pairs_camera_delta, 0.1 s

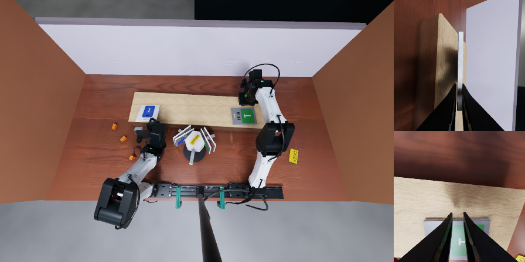R 273 -166 900, -2 10 99, 100 -5 3, 20. L -241 -55 824, -39 -65 65, 0 -71 -71, 7. Camera 896, 1 -34 -94

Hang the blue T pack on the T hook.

R: position x=+0 y=+0 z=+0 grip=-1 | L: position x=+6 y=-13 z=-28 rotation rx=-0.8 ry=-0.1 rz=+2.9 grip=-7
